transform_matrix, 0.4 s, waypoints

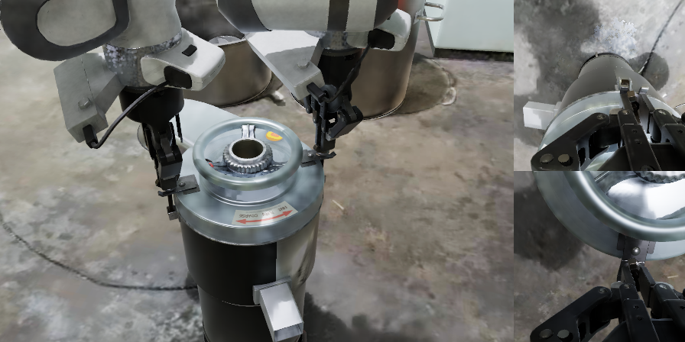R 450 -145 -23, 2 -1 -100, 94 34 1, 13. L 393 85 -27, 0 0 -100, 95 30 0, 14. Camera -130 -3 428, 75 -5 -66, -8 -100 -1
right matrix: -0.341 0.940 0.017 0.450 0.940 0.341 -0.007 -0.145 -0.012 0.014 -1.000 -0.023; gripper: 0.013
left matrix: -0.304 0.953 0.004 0.393 0.953 0.304 0.000 0.085 -0.001 0.004 -1.000 -0.027; gripper: 0.014

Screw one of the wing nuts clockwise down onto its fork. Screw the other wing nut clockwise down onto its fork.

right matrix: -0.601 0.799 -0.002 0.448 0.799 0.601 0.003 -0.144 0.003 0.000 -1.000 0.002; gripper: 0.044
left matrix: -0.590 0.808 0.002 0.392 0.808 0.590 -0.001 0.085 -0.002 0.001 -1.000 0.000; gripper: 0.044
